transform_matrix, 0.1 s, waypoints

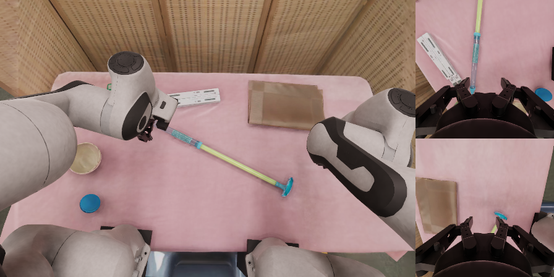R 335 -354 183, 2 2 -100, -100 -4 -2, 59. L 381 180 167, 1 3 -100, -97 26 -1, 78. Camera 81 -10 878, 36 1 -93, 8 -100 2
right matrix: 0.040 -0.999 0.023 0.335 -0.999 -0.039 0.021 -0.354 -0.020 -0.024 -1.000 0.183; gripper: 0.059
left matrix: -0.255 -0.967 0.013 0.381 -0.966 0.256 0.026 0.180 -0.028 -0.006 -1.000 0.167; gripper: 0.078

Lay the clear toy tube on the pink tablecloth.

right matrix: 0.058 -0.998 -0.004 0.335 -0.998 -0.058 0.003 -0.383 -0.004 0.004 -1.000 0.141; gripper: 0.055
left matrix: -0.343 -0.939 -0.006 0.411 -0.939 0.343 0.006 0.141 -0.004 0.008 -1.000 0.099
